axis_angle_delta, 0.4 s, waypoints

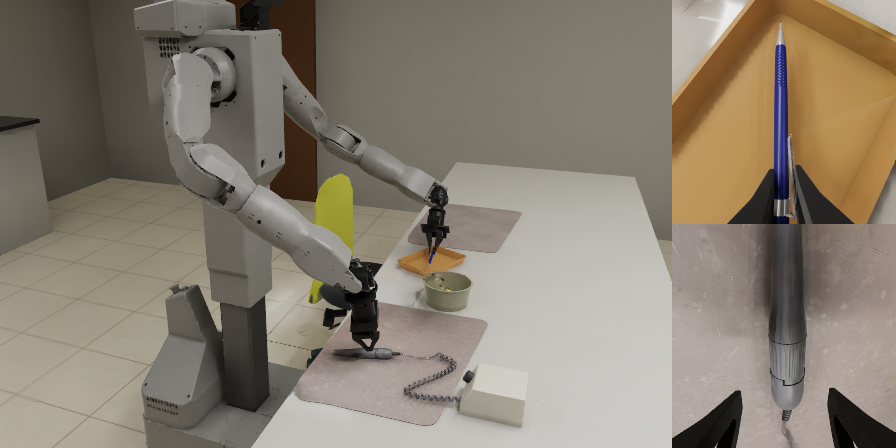R 591 -357 69, 4 31 -95, -29 91 29, 52. L 583 353 39, 7 -62 -78, -99 -12 1, 13. Base. Camera 1035 -1656 884, -36 87 -34, 92 38 0

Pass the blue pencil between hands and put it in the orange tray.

right position: 0.6 1.8 -4.2; rotation: 0.78 -0.62 0.07 0.3; gripper: 5.3
left position: 0.3 -0.1 -2.0; rotation: -0.24 0.81 -0.54 0.2; gripper: 0.9
base: 0.0 0.0 0.0
